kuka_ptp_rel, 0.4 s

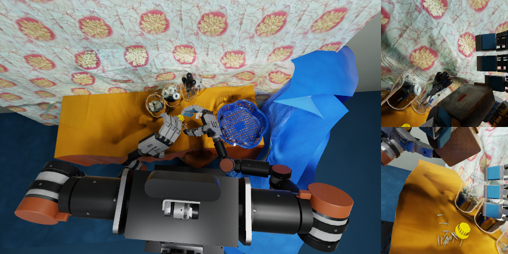R joints 126 -92 -6 70 -64 -63 -13, 370 28 226, -23 84 -49, -92 -2 40, 81, tips -101 -52 144, -126 -149 145, -98 -166 142, -70 -182 139. L joints -65 -97 -77 90 -124 -77 14, 352 120 251, 95 1 -32, 31 -32 90, 61, tips -101 55 141, -118 145 144, -79 142 138, -49 153 132. Camera 36 -15 1238, 31 2 -95, 7 -100 0

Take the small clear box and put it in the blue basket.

R: PTP_REL {A1 0.12, A2 -3.18, A3 -0.37, A4 -2.20, A5 0.89, A6 -0.60, A7 -0.87}
R: GRIP(82.3)
L: GRIP(60.0)
